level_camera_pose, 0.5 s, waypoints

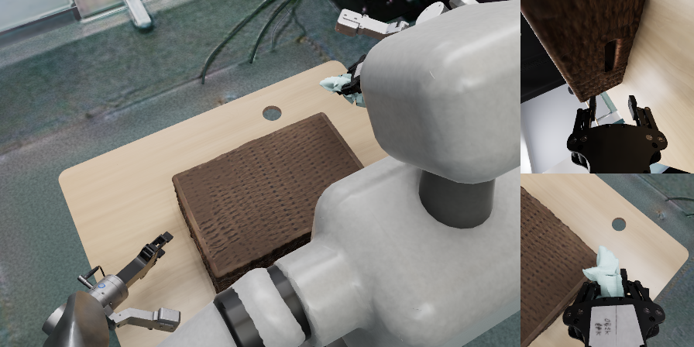R 165 882 786, -60 77 21, 33 0 94, 27. L -219 1016 468, 46 42 78, -42 88 -22, 48. Camera 1100, -1 84 54, 100 2 0
R541721446440577521533500594027 L445754367546542578458588478048

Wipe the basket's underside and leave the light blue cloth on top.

R523722417447581525542500591000 L445754367546542578458588478049
